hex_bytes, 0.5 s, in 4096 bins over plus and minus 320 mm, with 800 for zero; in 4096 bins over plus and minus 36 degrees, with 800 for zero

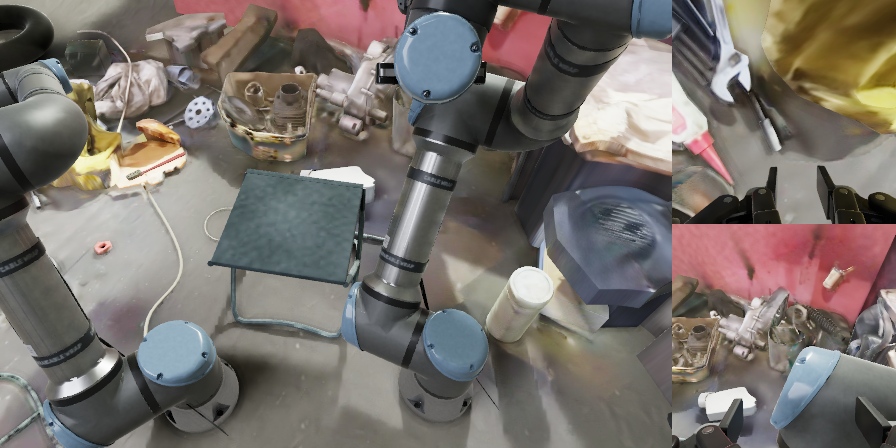R 147 410 619, 17 58 80, 98 -11 -14, 88. L -762 846 837, 0 100 -1, 98 0 22, 35. Camera 971, 1 78 63, 100 -2 0

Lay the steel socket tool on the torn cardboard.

80080080080080080000080480A80380480480A96D
